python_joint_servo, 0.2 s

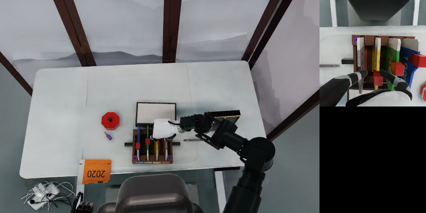R joints 83 -26 -4 76 -105 6 33, 373 -35 155, -15 2 -99, -3 100 2, 21, tips -29 133 182, -35 170 191, -34 130 137, -57 132 135, -75 133 133. L joints 19 58 -19 -113 -57 -22 -32, 167 315 34, 99 16 0, 0 0 -100, 29, tips 48 127 182, 54 172 190, 48 129 136, 70 131 131, 89 132 128. Camera 1 -12 1275, 43 -2 -90, -1 -100 2
right.servo_j([1.456, -0.462, -0.073, 1.335, -1.838, 0.108, 0.568])
right.gripper.move(0.021)
right.move_thumb(-0.029, 0.133, 0.182)
right.move_index(-0.035, 0.170, 0.191)
right.move_middle(-0.034, 0.130, 0.137)
right.move_ring(-0.057, 0.132, 0.135)
right.move_little(-0.075, 0.133, 0.133)
left.servo_j([0.340, 1.019, -0.332, -1.976, -0.998, -0.381, -0.556])
left.gripper.move(0.029)
left.move_thumb(0.048, 0.127, 0.182)
left.move_index(0.054, 0.172, 0.190)
left.move_middle(0.048, 0.129, 0.136)
left.move_ring(0.070, 0.131, 0.131)
left.move_little(0.089, 0.132, 0.128)

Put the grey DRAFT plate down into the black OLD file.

right.servo_j([1.445, -0.590, -0.059, 1.505, -1.801, 0.193, 0.548])
right.gripper.move(0.027)
right.move_index(-0.035, 0.169, 0.191)
left.gripper.move(0.034)
left.move_thumb(0.048, 0.128, 0.182)
left.move_index(0.054, 0.171, 0.190)
